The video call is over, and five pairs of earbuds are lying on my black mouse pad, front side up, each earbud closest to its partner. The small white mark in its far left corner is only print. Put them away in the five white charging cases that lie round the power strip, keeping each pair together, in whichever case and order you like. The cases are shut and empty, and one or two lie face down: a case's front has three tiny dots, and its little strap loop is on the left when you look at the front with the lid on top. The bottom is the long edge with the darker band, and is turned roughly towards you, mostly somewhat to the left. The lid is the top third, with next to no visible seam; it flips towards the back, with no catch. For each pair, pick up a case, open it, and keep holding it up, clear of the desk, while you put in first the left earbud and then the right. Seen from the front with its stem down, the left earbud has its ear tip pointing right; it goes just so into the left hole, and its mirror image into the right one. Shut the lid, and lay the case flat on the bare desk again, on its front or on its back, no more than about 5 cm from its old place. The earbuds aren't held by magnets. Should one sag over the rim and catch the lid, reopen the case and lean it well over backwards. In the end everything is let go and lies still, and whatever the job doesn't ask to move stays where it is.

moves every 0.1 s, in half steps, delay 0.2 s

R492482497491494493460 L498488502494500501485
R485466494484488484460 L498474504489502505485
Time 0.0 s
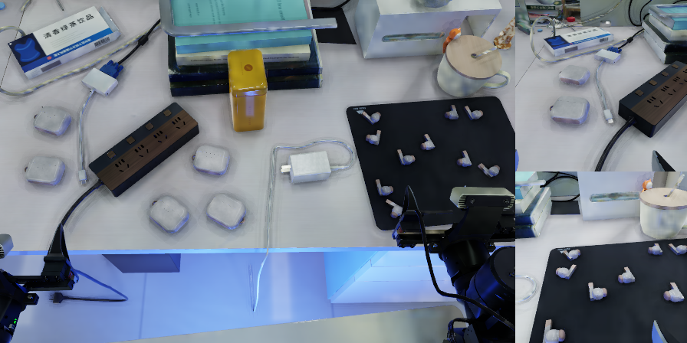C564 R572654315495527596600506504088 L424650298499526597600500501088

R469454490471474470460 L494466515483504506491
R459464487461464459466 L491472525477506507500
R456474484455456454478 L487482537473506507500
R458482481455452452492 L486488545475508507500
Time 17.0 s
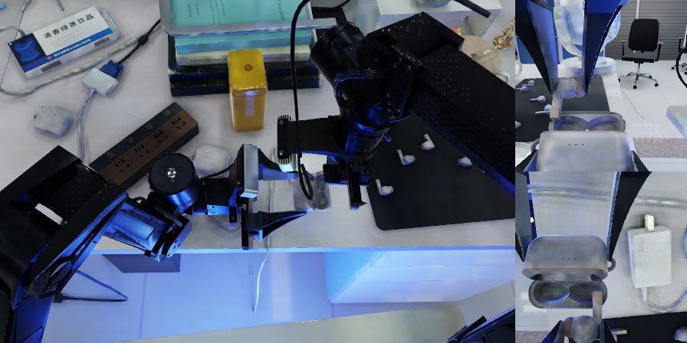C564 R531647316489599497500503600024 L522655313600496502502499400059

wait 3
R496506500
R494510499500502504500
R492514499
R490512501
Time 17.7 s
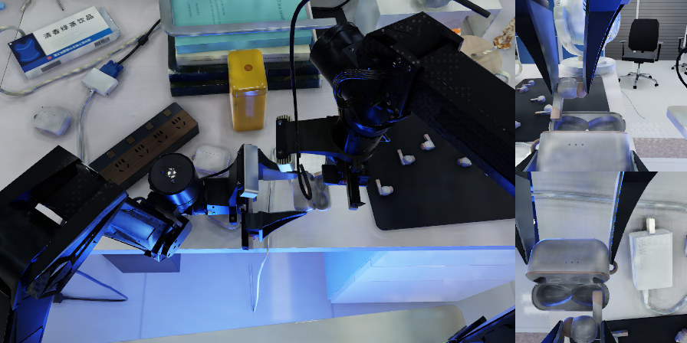C564 R530648315488599496500504600024 L522655313600496502502499400059

R492508501
R492510501
R497510506
R501510512
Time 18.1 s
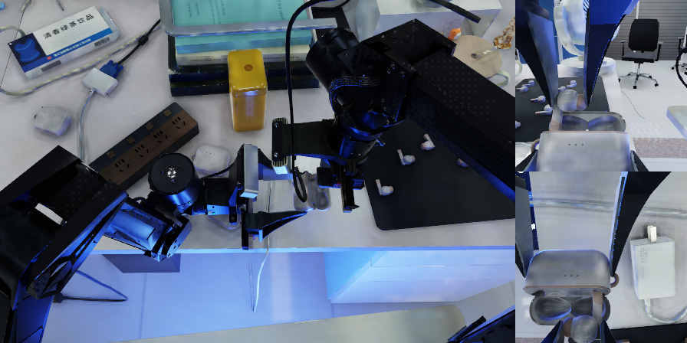C564 R529649315487599496500504600024 L522655313600496502502499400059

R499510510
R495508507
R493508505
R492508503
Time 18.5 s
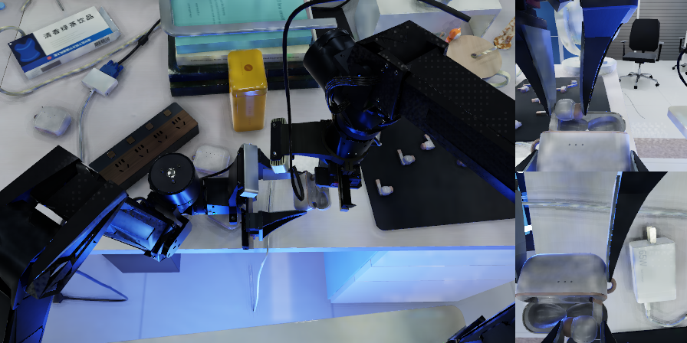C564 R529651316487599495501505600024 L522655313600496503503499400059

R492508499
R493508495
R497506496
hold
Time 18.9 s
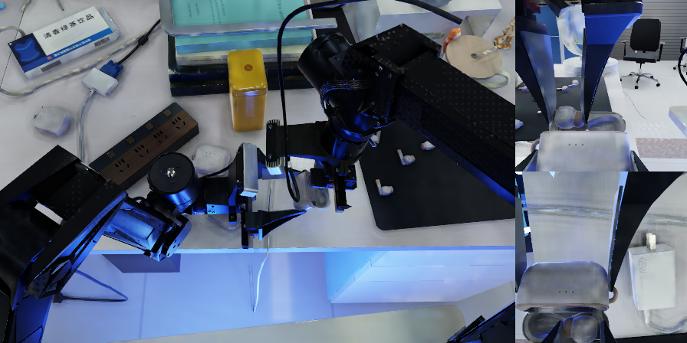C564 R527652316487599496500504600024 L522655313600496503503499400059

hold
hold
hold
hold
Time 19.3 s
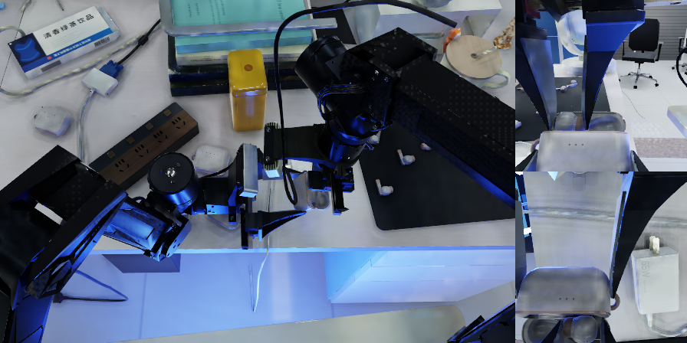C564 R527652315487599496501504600024 L522655313600496502502499400059

hold
hold
R500500500502500498514
R500500500500500498505
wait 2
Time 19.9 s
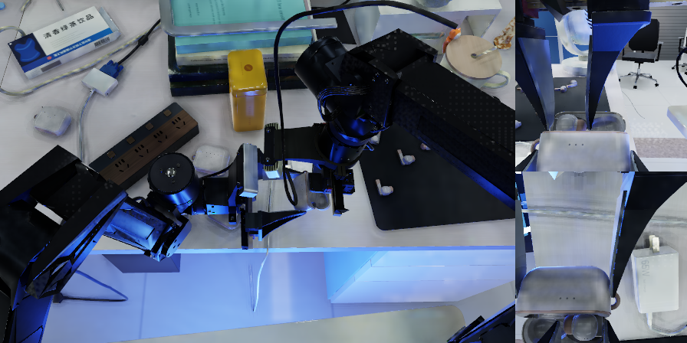C564 R527652315487599496500504600032 L522655313600496502502499400059

hold
hold
hold
hold
hold
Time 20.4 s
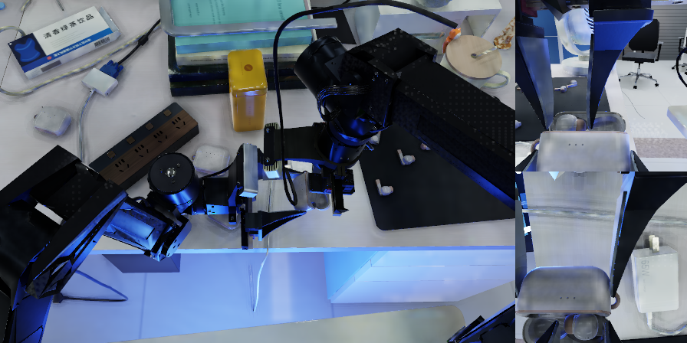C564 R527652315488599496500504600029 L522655313600496502502499400059

R508492501
R516482502
R534470504506510503500
R545462508511522507500
R557470511519544512507
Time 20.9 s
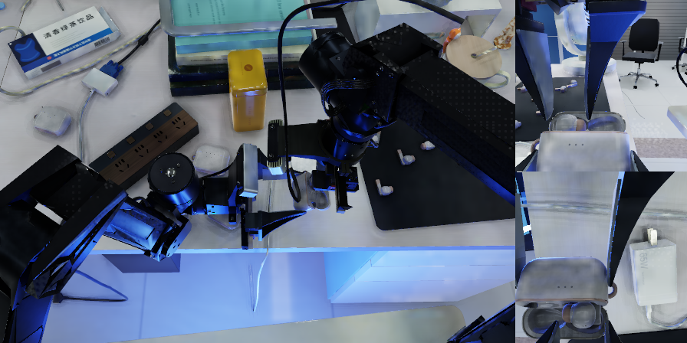C564 R530650316487599497503503600029 L522655313600496502502499400059

R563484514522560515507
R560498517528568520500
R556506521530572522500
R552514520529572526500
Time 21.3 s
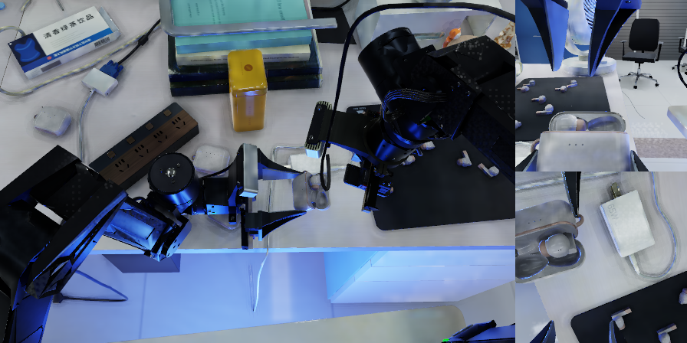C564 R542646317481597516537492593035 L522655313600496502502499400059

R548518520531572528500
R548526520532570532500
R548532520532568534500
R544542518532564534500
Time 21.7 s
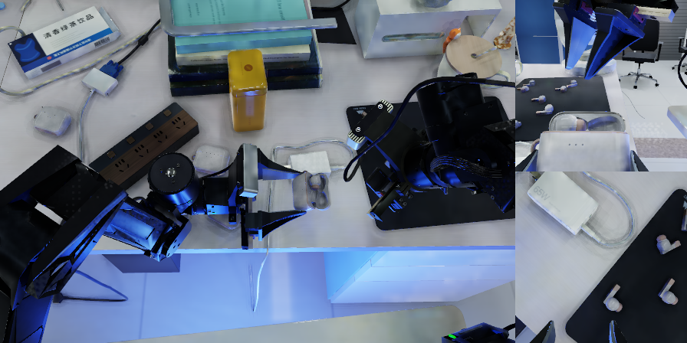C564 R552652318480589541575488565035 L522655313600496502502499400059

R540546515532558534500
R531546514527544527500
R523542511524532521500
R511530509516518514500
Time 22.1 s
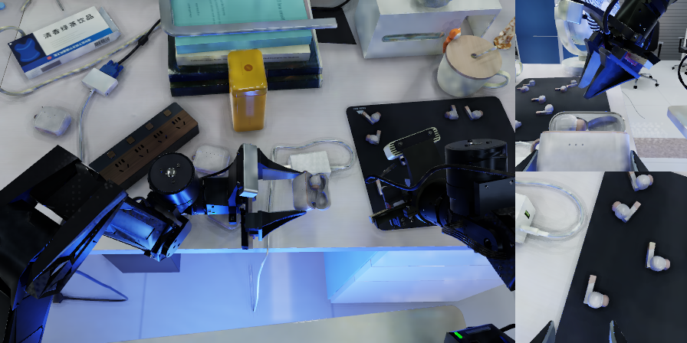C564 R561663318483578561595496531035 L522655313600496502502499400059

R505520509511510507500
R501506510510504503500
R501500508506502501500
R499494508
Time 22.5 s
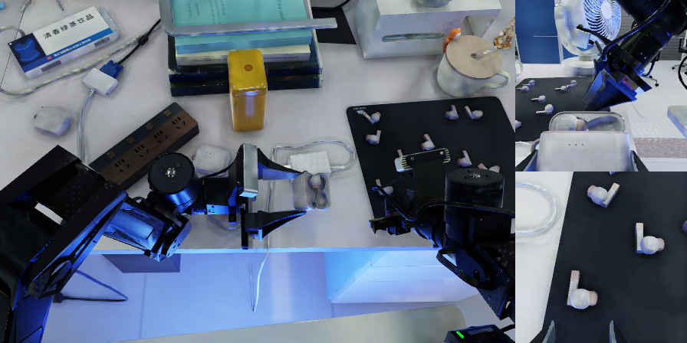C564 R562669318484574566597500523035 L522655313600496502502499400059

R499494506
R499494506
R501494506
R499494506
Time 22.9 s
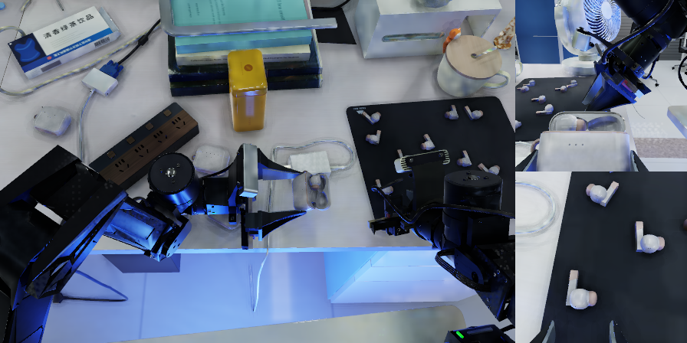C564 R562669318484573566597500523035 L522655313600496502502499400059

R500496504
hold
hold
hold
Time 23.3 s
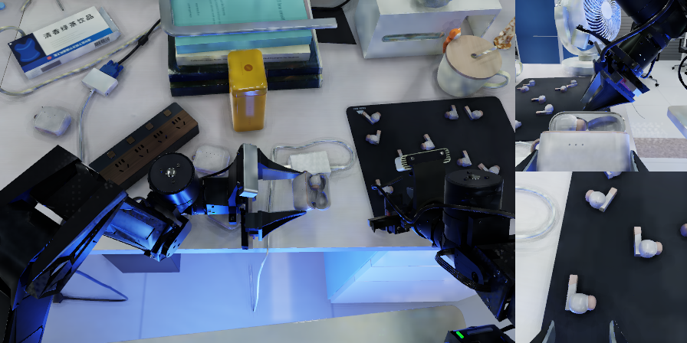C564 R562669319484572567597500523035 L522655313600496502502499400059

R493514511500508500500
R487530521500516500500
R491536521502514500500
R498534520504508502500
R501518512
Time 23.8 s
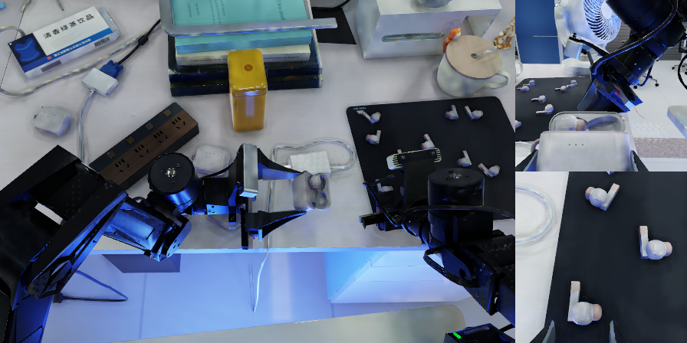C564 R561674321489573567599499517035 L522655313600496502502499400059

R499504506
hold
hold
R500504498
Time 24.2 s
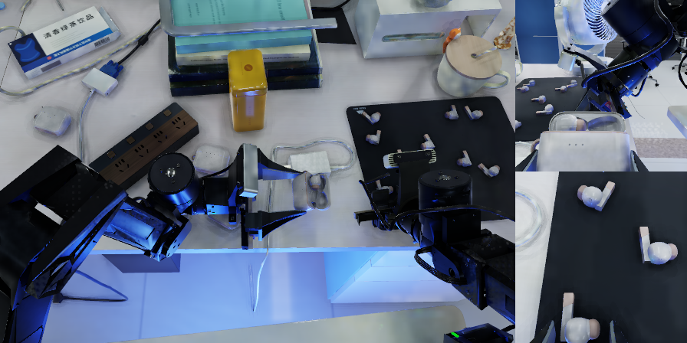C564 R561675323489571569599500516035 L522655313600496502502499400059

R500504498498500500482
R500502498498500500482
R498500498500500500490
R500500498500500500494
